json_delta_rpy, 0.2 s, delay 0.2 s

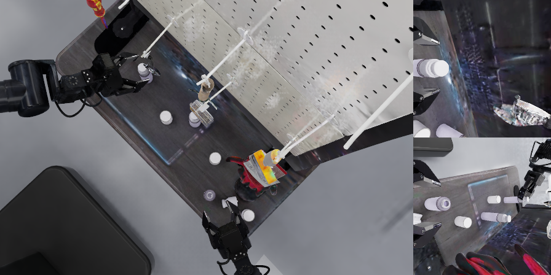R 486 -254 127, 26 75 -61, 95 -32 1, 55. L 593 163 100, 82 -27 -50, -31 -95 0, 66. Camera 485 -192 1401, 9 8 -99, 73 -69 1

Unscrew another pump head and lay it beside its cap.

{"right": {"position": {"x": -0.6, "y": 0.4, "z": -0.6}}, "left": {"position": {"x": 1.0, "y": -0.2, "z": -0.6}, "rotation": {"roll": -0.1, "pitch": 0.1, "yaw": -0.1}, "grip": 0.23}}
